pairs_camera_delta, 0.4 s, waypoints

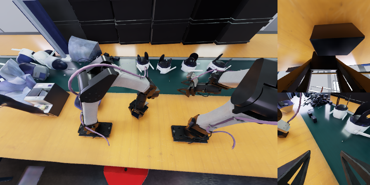R 292 -43 591, -70 -12 71, 56 -70 44, 72. L -18 149 568, -24 80 55, 83 46 -31, 52. Camera 594, -3 -55 -84

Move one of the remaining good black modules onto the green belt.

R: position x=+0 y=+0 z=+0 rotation rx=-0.1 ry=-0.1 rz=+0.0 grip=+1 | L: position x=-4 y=-48 z=-27 rotation rx=+13.7 ry=+9.9 rz=-2.7 grip=-10
